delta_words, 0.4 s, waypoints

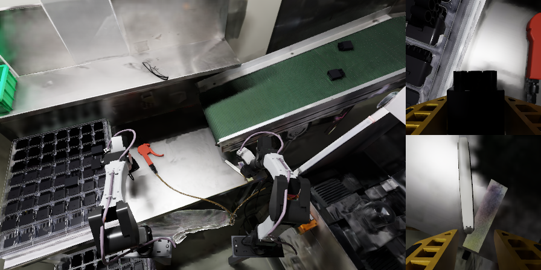R 237 930 448, -23 94 24, 70 -1 71, 37. L -323 856 400, -28 92 26, 77 5 64, 50. Camera 983, 2 82 57, 100 -2 0

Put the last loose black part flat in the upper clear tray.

R left 6 down 5 near 3 tipnear 1 ccw 1 tipleft 1 close 1 L left 55 up 19 near 21 tipaway 2 cw 14 tipright 2 close 42
